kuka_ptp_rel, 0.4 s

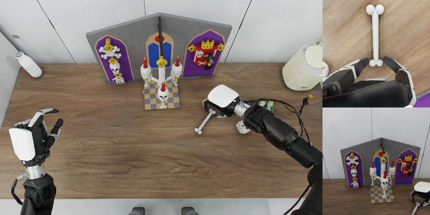R joints -47 -51 65 10 -26 -6 11, 493 -206 27, 1 0 -100, 62 78 0, 27, tips -9 131 178, -6 179 172, -12 129 110, -34 125 105, -51 127 109. L joints 10 36 3 -29 30 9 21, 397 317 233, 75 -58 -31, 44 9 89, 24, tips 52 133 169, 48 180 163, 41 131 105, 62 128 97, 78 128 96. Camera 149 0 849, 41 0 -91, -1 -100 0

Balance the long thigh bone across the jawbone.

R: PTP_REL {A1 0.77, A2 1.00, A3 0.41, A4 1.71, A5 -0.97, A6 -0.49, A7 -1.43}
R: GRIP(32.3)
L: GRIP(31.6)
